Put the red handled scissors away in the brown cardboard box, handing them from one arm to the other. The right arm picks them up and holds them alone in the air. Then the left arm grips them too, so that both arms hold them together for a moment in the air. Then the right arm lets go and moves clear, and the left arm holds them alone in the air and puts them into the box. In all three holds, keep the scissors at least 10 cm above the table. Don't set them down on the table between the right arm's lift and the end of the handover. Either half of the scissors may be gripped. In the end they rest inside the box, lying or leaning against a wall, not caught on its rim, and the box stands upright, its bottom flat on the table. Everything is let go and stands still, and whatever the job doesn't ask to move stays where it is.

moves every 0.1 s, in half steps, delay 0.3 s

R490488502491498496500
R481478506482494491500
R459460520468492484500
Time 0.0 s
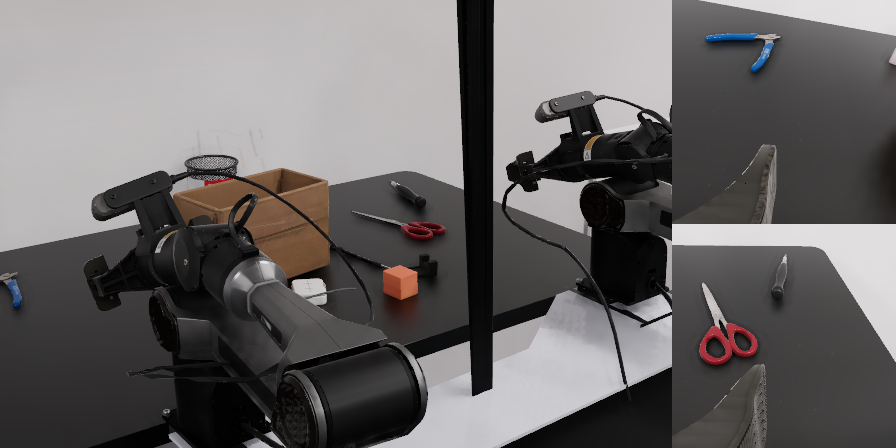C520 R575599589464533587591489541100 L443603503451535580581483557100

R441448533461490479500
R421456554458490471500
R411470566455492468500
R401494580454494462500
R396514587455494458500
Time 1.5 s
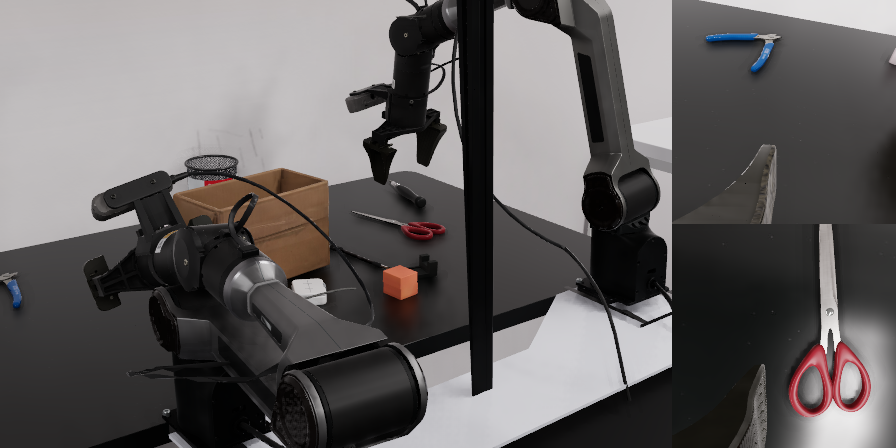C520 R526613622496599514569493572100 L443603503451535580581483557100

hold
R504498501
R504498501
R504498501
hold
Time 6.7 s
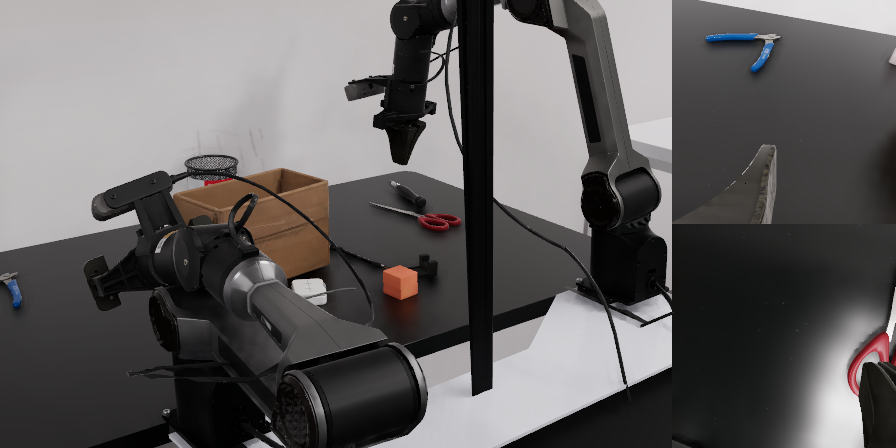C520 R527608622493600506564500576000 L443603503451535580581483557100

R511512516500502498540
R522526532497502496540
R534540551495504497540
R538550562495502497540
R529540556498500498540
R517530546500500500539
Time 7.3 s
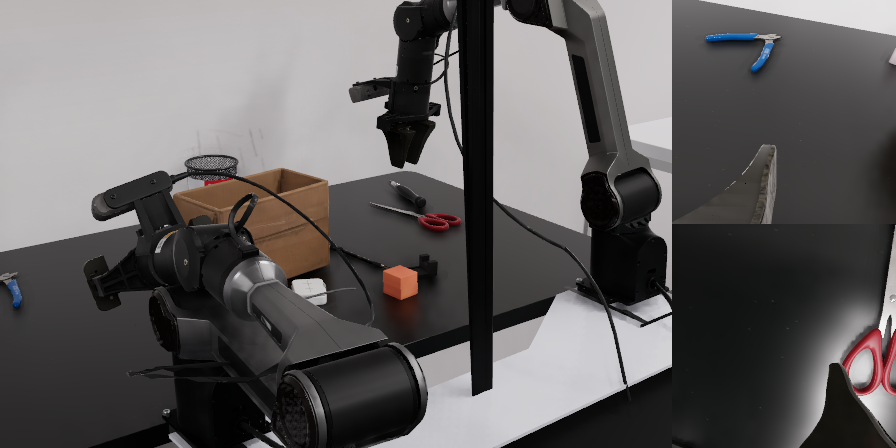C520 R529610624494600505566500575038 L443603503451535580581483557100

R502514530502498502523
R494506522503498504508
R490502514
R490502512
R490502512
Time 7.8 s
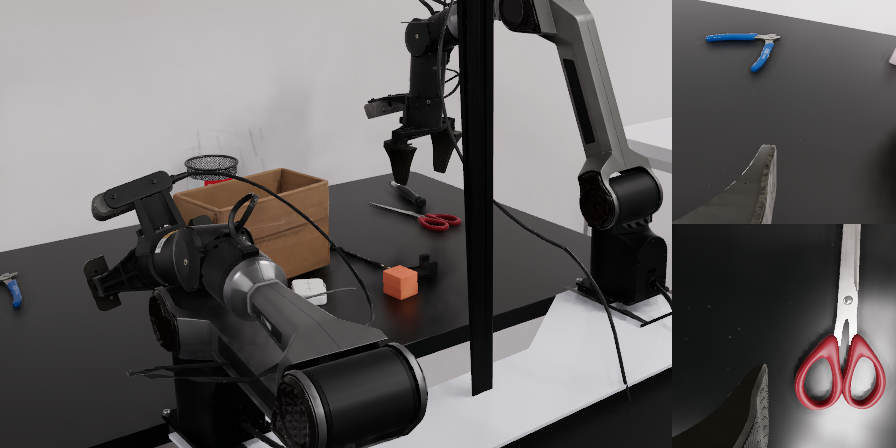C520 R536617632497600502568501573098 L443603503451535580581483557100

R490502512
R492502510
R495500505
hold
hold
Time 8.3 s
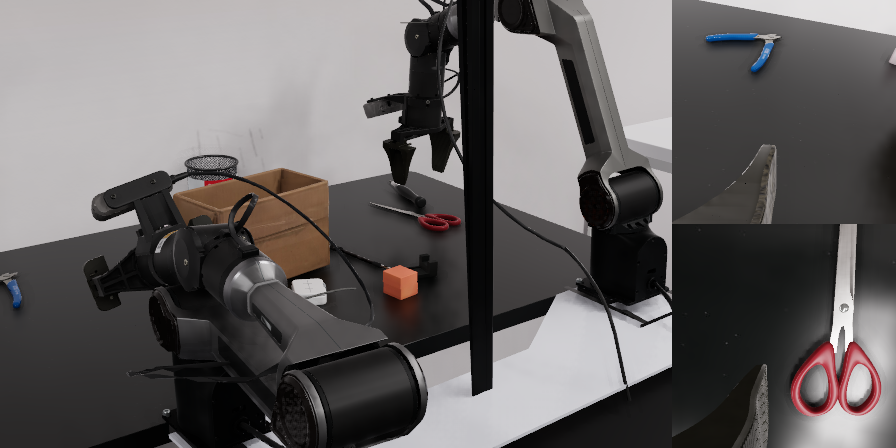C520 R535617633497600502567500574099 L443603503451535580581483557100

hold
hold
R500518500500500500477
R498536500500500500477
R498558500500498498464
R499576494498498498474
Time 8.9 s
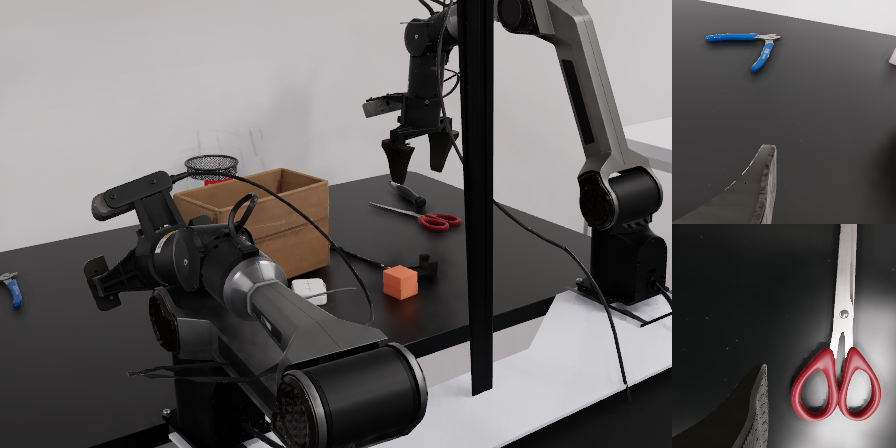C520 R535617633496600503567501574093 L443603503451535580581483557100

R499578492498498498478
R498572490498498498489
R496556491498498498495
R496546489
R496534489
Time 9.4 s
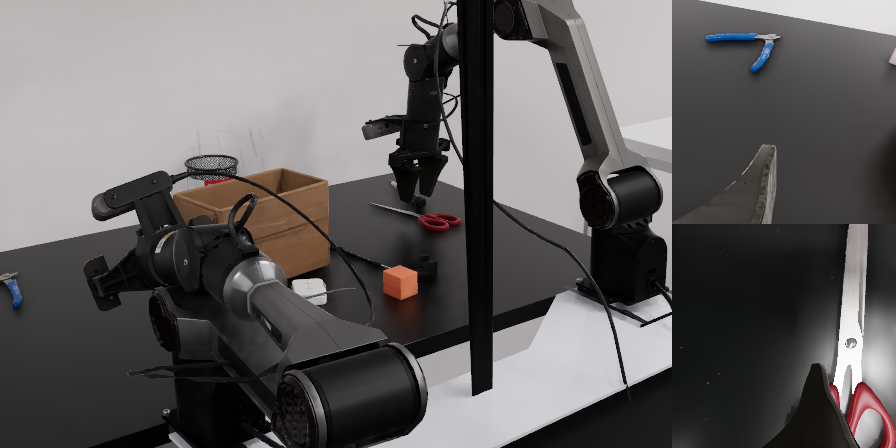C520 R535629635495600504567500574045 L443603503451535580581483557100

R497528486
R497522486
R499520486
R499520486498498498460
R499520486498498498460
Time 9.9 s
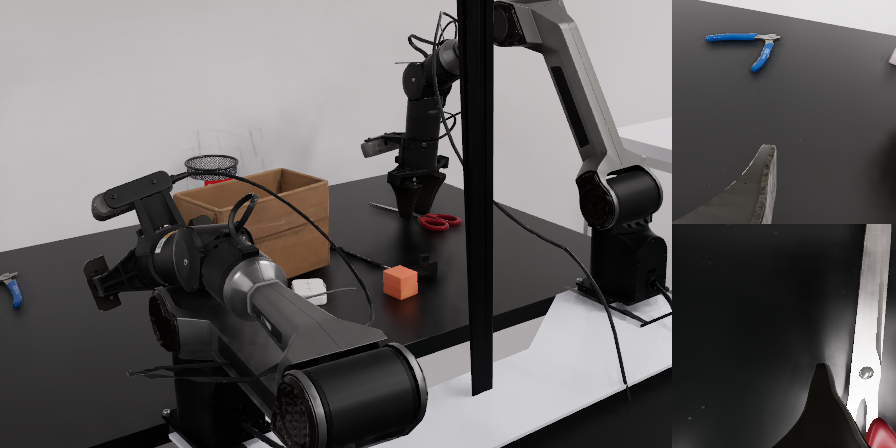C520 R534635635495600504567500574043 L443603503451535580581483557100

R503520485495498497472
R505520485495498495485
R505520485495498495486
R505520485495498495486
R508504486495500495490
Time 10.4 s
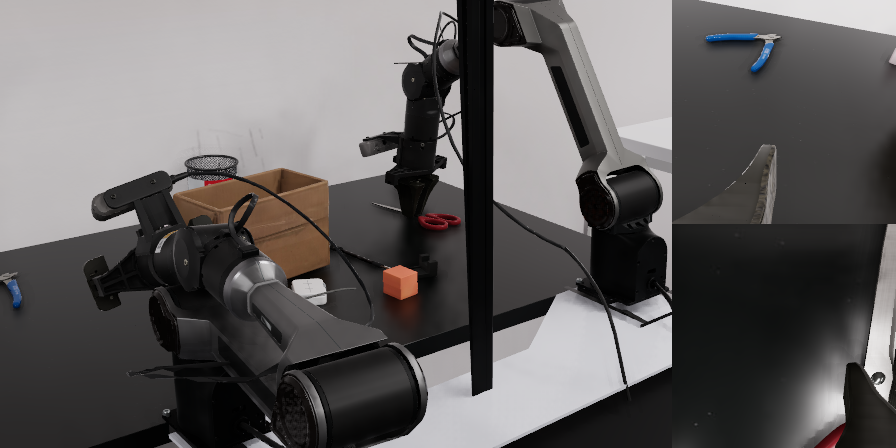C520 R533635636494600505567500574015 L443603503451535580581483557100

R508488486495500497490
R510462486495500495490
R508434486495498497490
R506400489
R502372498
R500372502509500502490
R504382501511502506490
R506410501511502506490
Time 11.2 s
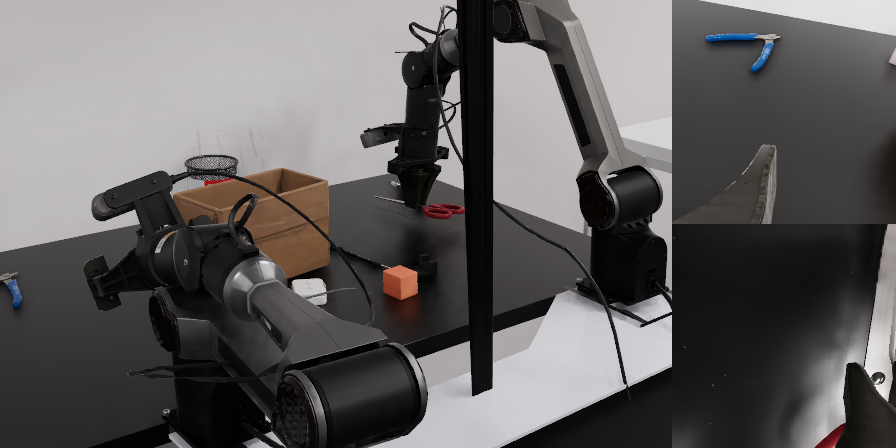C520 R534628633495600502567502575015 L443603503451535580581483557100

R506432501511502504490
R504454501507502503490
R506466501
R506474501
R504474501
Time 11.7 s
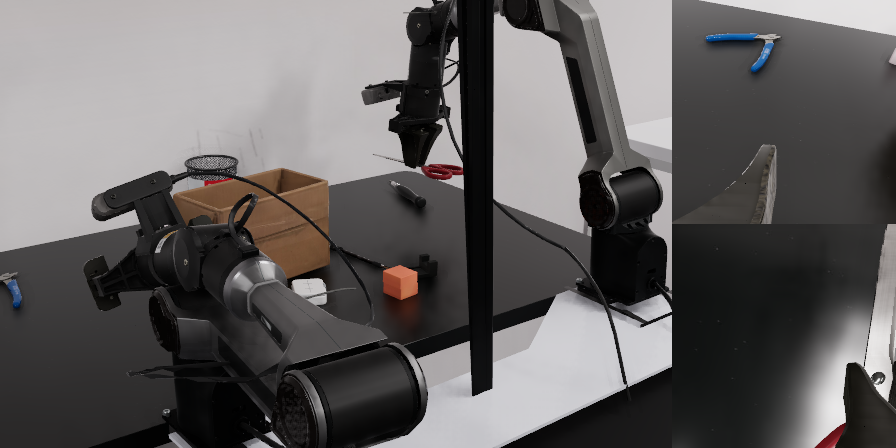C520 R533612634492599507566500575015 L443603503451535580581483557100

R504474501
R504474501
R505478503
R503486504
R502494502
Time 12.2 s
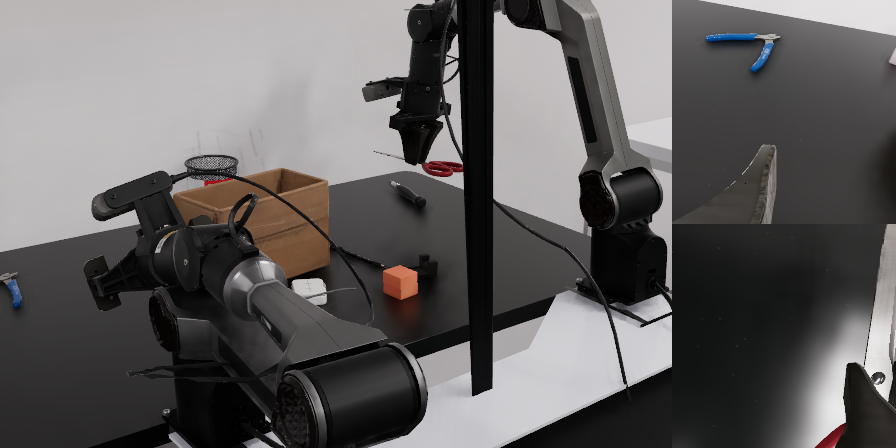C520 R534611633492599507566500575015 L443603503451535580581483557100

hold
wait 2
R495488487499502506490
R489474474498504513490
R482458450496508521490 L510476508499506494500
R473448432493510530490 L518452519500512490500
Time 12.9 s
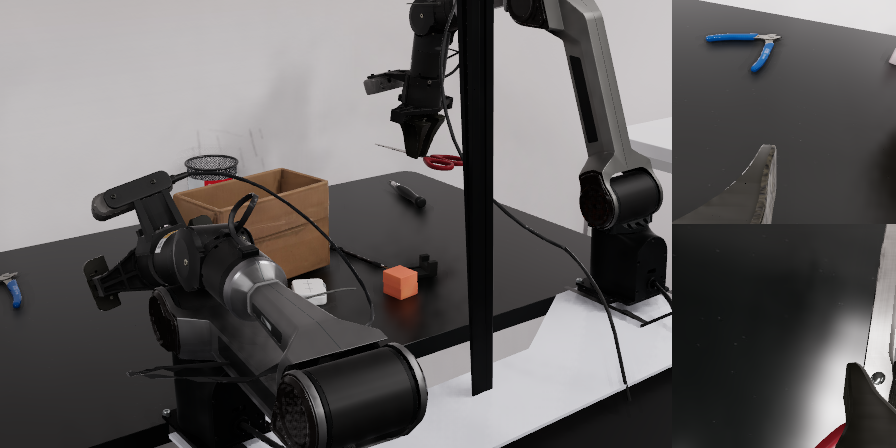C520 R534608634492599509566499575015 L443603503451535580581483557100

R467446423492512534490 L534414538501522482500
R463444422493512536490 L545390553499528474500
R457444425493512538490 L553380565496530470500
R453444425493510538490 L556384573494530469500
R449444424493510538490 L564394580492530469500
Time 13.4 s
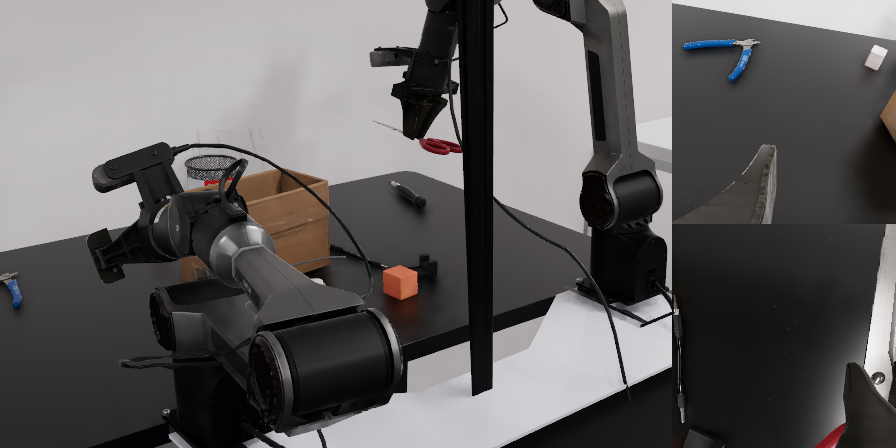C520 R531597623477597508570511571015 L446594507460538583584479550100

R449444424491510538490 L569402583490528469500
R449444424491510538490 L578412587489528472500
R449442426489510539490 L582420588487526474500
R449442426487510539490 L590430587486526478500
R449440426487510537490 L598438587486526478500
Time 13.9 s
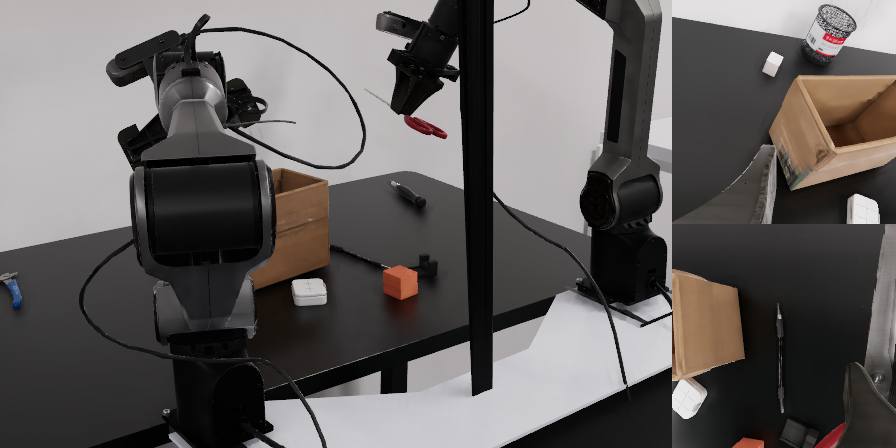C520 R524583608454589507570532564015 L459570523489547588588463531100

R451440426485508537490 L607448584484526481487
R453440425483508538490 L613454580484524481487
R458438427480508536490 L626464572482524481480
R458438427480508536490 L630472565482524481485
R463442434480506532490 L622484552483520485479
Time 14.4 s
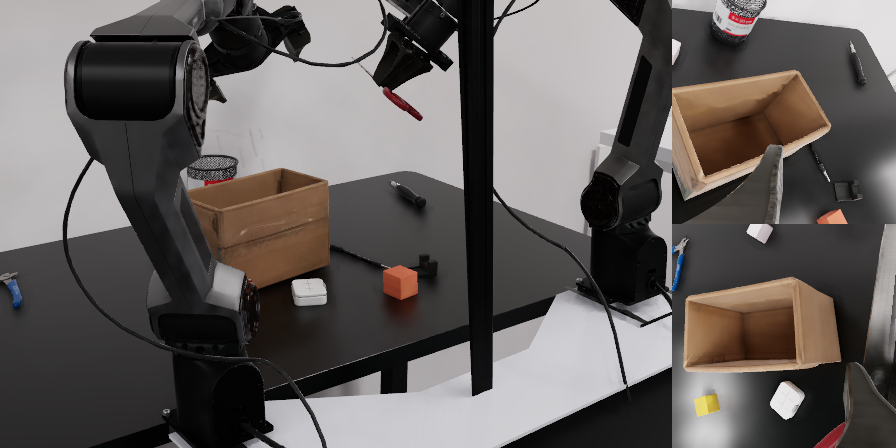C520 R516570593434575504564553556015 L479555542513555583587453518091

R469450443481504528490 L611488540485518487486
R476464458484504521490 L586494526488514490493
R480474469487504517490 L566498516489510494500
R484488483492502510490 L538500507493504495500
R488496492495502507490 L519500503
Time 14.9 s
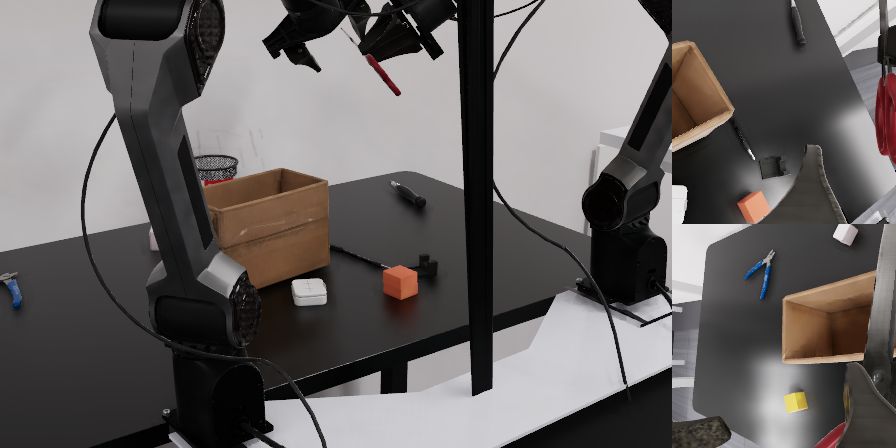C520 R509557579420560498552571547015 L503551554531562572584447510061

R491502498 L508498500
R492502500 L504498499
R492502500 L504498499
R492502500 L504498499
R494502501 L504498499
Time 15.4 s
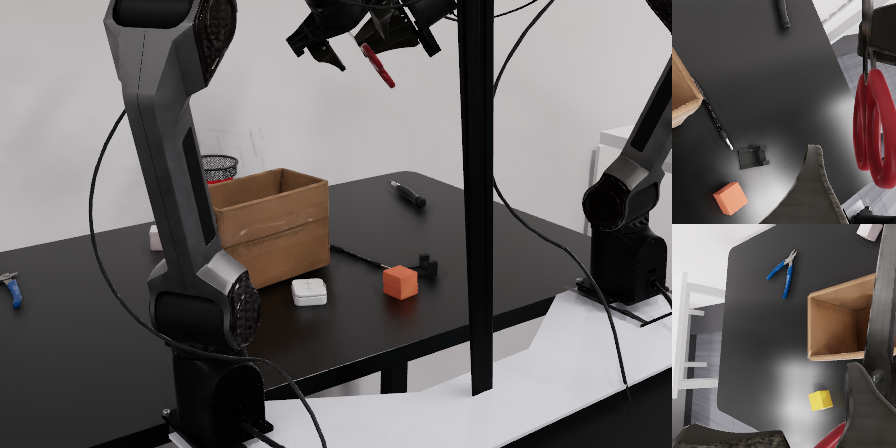C520 R508554576417556497549575544015 L509551556534564569583445510060

R496502501
hold
hold
hold
hold
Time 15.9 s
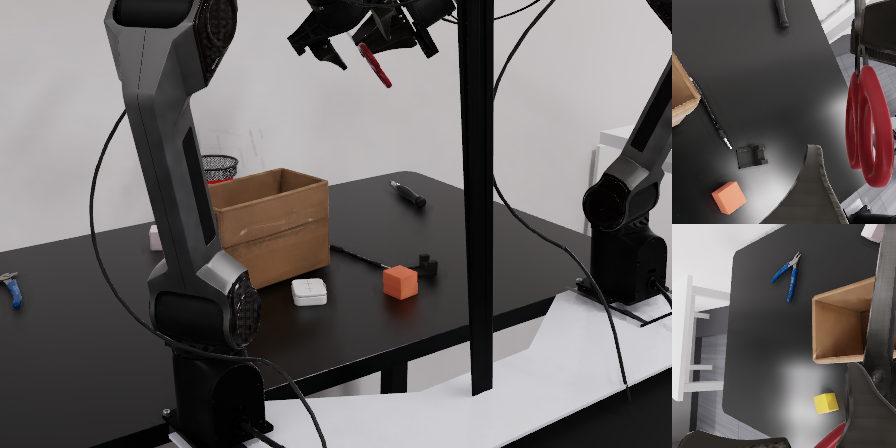C520 R507554576416554497548577543015 L509551556534564569583445510060

L508510511498500498491
L516520519497500496491
L524528528497498494488
L527530534499498494492
L524528532499498494490
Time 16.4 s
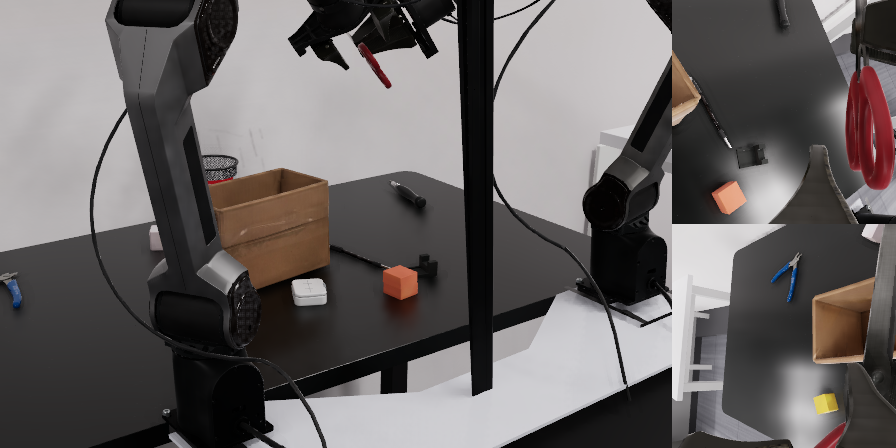C520 R507554576416554497548576543015 L510552557534564569583445510054

L519526527499498496493
L514518518502500498492
L508510511502500498495
L503504506502500500485
L500504502500500500487
